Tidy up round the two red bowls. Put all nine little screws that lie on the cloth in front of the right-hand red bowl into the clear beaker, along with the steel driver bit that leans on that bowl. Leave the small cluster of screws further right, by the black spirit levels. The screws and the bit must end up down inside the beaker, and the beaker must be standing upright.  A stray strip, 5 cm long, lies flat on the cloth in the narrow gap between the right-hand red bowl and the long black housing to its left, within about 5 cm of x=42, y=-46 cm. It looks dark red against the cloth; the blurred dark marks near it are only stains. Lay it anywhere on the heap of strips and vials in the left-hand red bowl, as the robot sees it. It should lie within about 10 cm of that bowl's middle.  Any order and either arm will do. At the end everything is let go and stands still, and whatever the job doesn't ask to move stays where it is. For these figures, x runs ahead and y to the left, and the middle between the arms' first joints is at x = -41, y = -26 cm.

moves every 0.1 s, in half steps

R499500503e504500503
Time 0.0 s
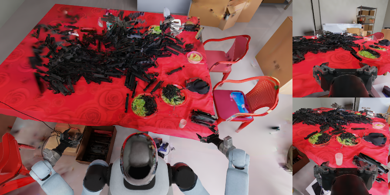C557 R601760351468558575592499540104e601733210 L383761352538528588592500461103e411778226

R492502511500494500500e516498512
R486504524500488500500e530494527
R479508537501482497500e545490541
R472512545500478496500e555486555
R464514551498474496500e564482568
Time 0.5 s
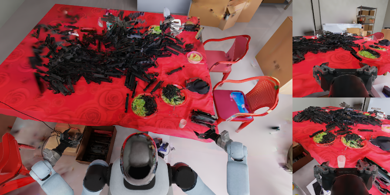C557 R596762359458558570585497553104e610731219 L383761352538528588592500461103e411778226

R459518559497470495500e568476584
R454524562496466493500e570470596
R449528562495464491500e568462609
R449532562493462488500e562454619
R448536560494460485500e554446630
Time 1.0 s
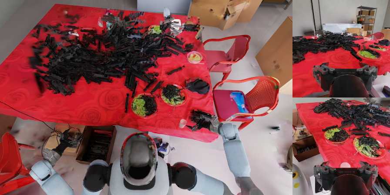C557 R582768375443565551562493578104e627721246 L383761352538528588592500461103e411778226

R450538559492460481500e542438636
R453542553490460478500e527430642
R458540552493460474500e513424645
R468544547491460471500e496422643
R476540545490460469500e482416642
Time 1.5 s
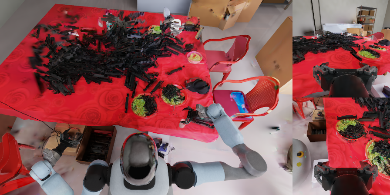C557 R570779387445580523526490596104e631703283 L383761352538528588592500461103e411778226

R491530546493462465500e466412634
R500524546494464464500e451416624
R506516545496466463500e441418614
R514506547496468463500e431422603
R519498547496472463500e424426591
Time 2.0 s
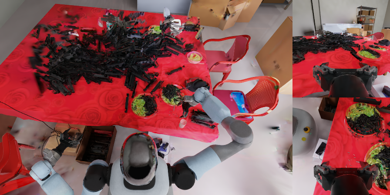C557 R569783397466594506493492599104e619683312 L383761352538528588592500461103e411778226

R521490548499474464500e423434576
R519482544501476468500e425442563
R518478542501480472500e429450550
R518476538502484474500e436458542
R515478533502486478500e446468531
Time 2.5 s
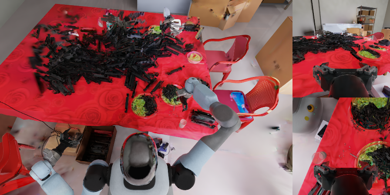C557 R573779408493600501472497596104e601669327 L383761352538528588592500461103e411778226

R510482522500490484500e460478522
R508488514500496491500e477488512
R504494507e491496505
R504498503
hold
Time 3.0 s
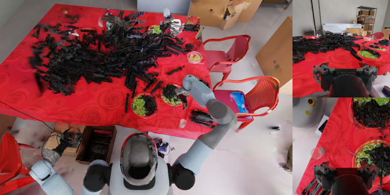C557 R574777411500600501467499594104e595667331 L383761352538528588592500461103e411778226

hold
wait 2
R495526498500490500460
R491552496500482500460
R486582487499478498460
R485594485499474498460
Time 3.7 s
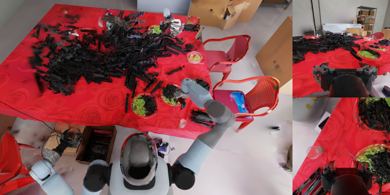C557 R573787411500600502455498589057e595670333 L383761352538528588592500461103e411778226

R485600485497474499460
R492598489498478501462
R495576491498486501476
R500556496497494499489
R498528501
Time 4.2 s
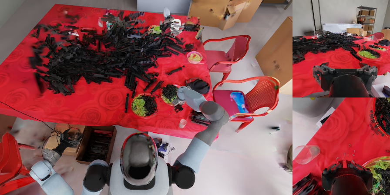C557 R571806409500600501443499582013e593678339 L383761352538528588592500461103e411778226

R500510500
hold
hold
R485516494
R472530486
R474532482
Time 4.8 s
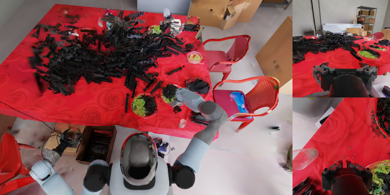C557 R568810408500600501443499582013e592679340 L383761352538528588592500461103e411778226

R488522491
R497514499
R498510501
R500506500
hold
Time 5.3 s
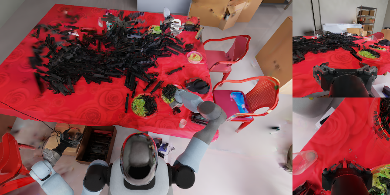C557 R567812407500600501443499582013e591680341 L383761352538528588592500461103e411778226

hold
hold
R497504499
R499506498
R499504498
R499504498
R499504498
R499504498
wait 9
R499504498
R499506498
R499506498
R499506498
R499506498
R499506498
R499506498
R499506498
R500506496
R500506496
R500506496
R500506496
R500506496
R500506496
R500506496
R500504496500500500492
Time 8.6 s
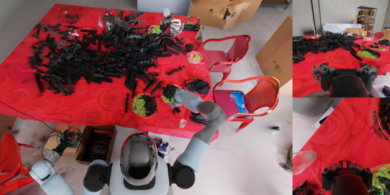C557 R567813408500600501443499582013e591681341 L383761352538528588592500461103e411778226

R500502496500500500492
R500504496
R501502497
R502474495
R502444492
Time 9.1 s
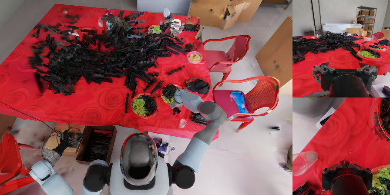C557 R567812407500600501443499582004e592680341 L383761352538528588592500461103e411778226

R515408478501510502500
R524394460501516502500
R534406441500522500500
R532422433500524500500
R538456420501522502500
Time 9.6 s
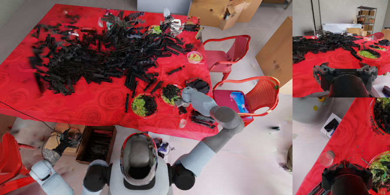C557 R575790394500600501458499591004e603667323 L383761352538528588592500461103e411778226

R539484413501520502500
R532500426500514500500
R520502448500506500500
R507498476
R502498492
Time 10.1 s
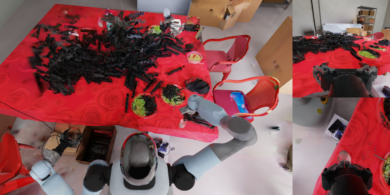C557 R581790380500600501466499594004e612666310 L383761352538528588592500461103e411778226

R501494502
R501496502
R501496502
hold
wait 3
R500522500
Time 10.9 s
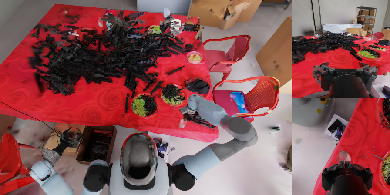C557 R581789380500600501466499594004e612666309 L383761352538528588592500461103e411778226

R499542498
R497562495
R498568496
R499558498
R500544500
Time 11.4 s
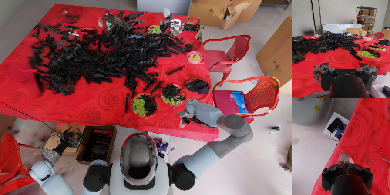C557 R581803380500600501466499594004e611671315 L383761352538528588592500461103e411778226

R499522503
R498508501
R499500503
hold
hold
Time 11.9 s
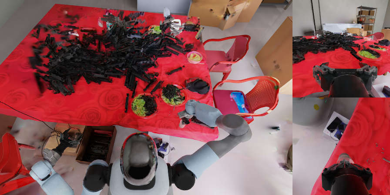C557 R581805380500600501466499594004e611672316 L383761352538528588592500461103e411778226

R499498503500500500509
R499498503500500500509
R500474500500500500507
R499450498
R497430504501508502500
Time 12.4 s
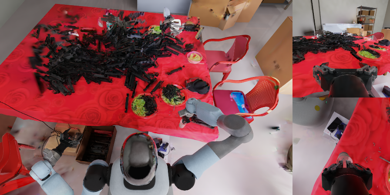C557 R581799380500600501467499594012e611670315 L383761352538528588592500461103e411778226

R498424501501516502500
R496438522500532500500
R491452541500544500500
R489482563502552499500
R486506571502558499500
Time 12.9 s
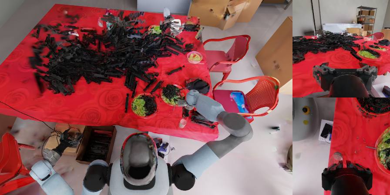C557 R579788390500600501504499600012e608667316 L383761352538528588592500461103e411778226

R489538563500558500500
R491556555500556500500
R496574539498550501500
R495580532500544500500e467532557
R497566520500528500500e461514546
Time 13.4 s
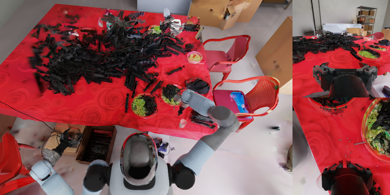C557 R575803401500600502548499588012e602675330 L383761352538528588592500461103e411778226

R505546513498512496500
R507522508
R503508501
hold
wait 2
R488512507
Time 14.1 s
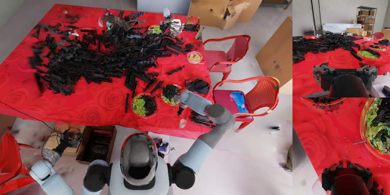C557 R576808402501600501551499586012e599677334 L383761352538528588592500461103e411778226

R478524514
R484526509e465498528
R495520503e462486523
R507510501
R505506502
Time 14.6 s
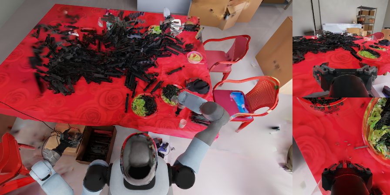C557 R573813404501600501551499586012e593677339 L383761352538528588592500461103e411778226

Re483488507
Re483488507
hold
R504500498
R504500498
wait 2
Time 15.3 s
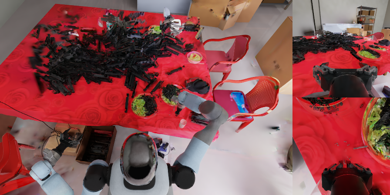C557 R573813404501600501551499586012e591676340 L383761352538528588592500461103e411778226

hold
hold
hold
R499502498500500500493
R499504498500500500493
hold
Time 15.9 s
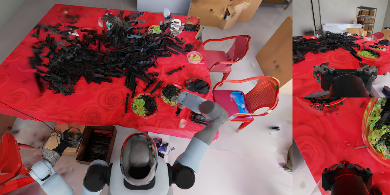C557 R573813404501600501551499586004e591676340 L383761352538528588592500461103e411778226

Re470484512
R500474500e462460502
R504444498
R508408486500478500500
R509390470501460502500
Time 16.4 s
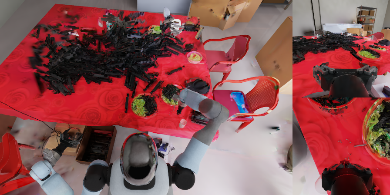C557 R574803402501600500545499589004e586666337 L383761352538528588592500461103e411778226

R514404454503448501500e499418435
R517426443503442501500e503430435
R522464422499444498500
R523490417498446501500
R516506425498464501500
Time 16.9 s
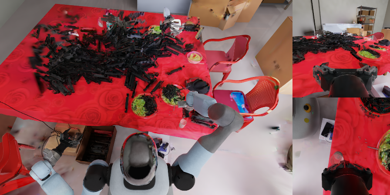C557 R580788387501600501495499600004e589651321 L383761352538528588592500461103e411778226

R512504446501484502500
R502500474501492502500
R500500491
hold
R497498504
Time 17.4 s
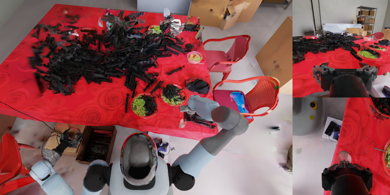C557 R581789380500600501488499599004e592650317 L383761352538528588592500461103e411778226

R500498504
R499498503
R499498503
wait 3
R498520501
R498542501
R499564494
R500570496
R500560496
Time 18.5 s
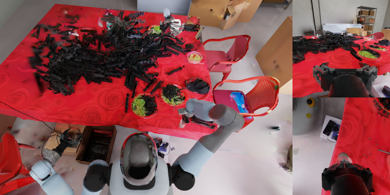C557 R581799381500600502487498599004e592655322 L383761352538528588592500461103e411778226

R502546495
R501524497
R501508497
hold
hold
hold
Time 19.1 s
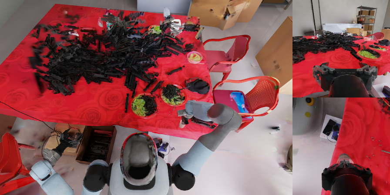C557 R581805380500600502487498599004e593658325 L383761352538528588592500461103e411778226

R500500500497502499509
R500500500497502499509
R500472500500500500507
R501444497
R498424505500494500500
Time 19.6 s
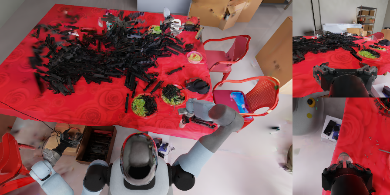C557 R581798380500600501487499599012e592654323 L383761352538528588592500461103e411778226

R497420506500486500500
R487438530502474499500
R477460549502468499500
R460494574500462500500
R453520589500458500500
